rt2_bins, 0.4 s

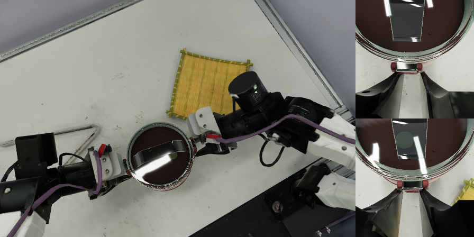R 227 -97 144, 14 84 -52, 98 -20 -5, 22. L 258 74 142, -18 -85 -50, -98 17 6, 22. Camera 158 2 775, 23 -14 -96, -48 -88 1

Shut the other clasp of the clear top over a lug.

0 123 99 141 133 125 128 81 133 153 153 114 129 127 80
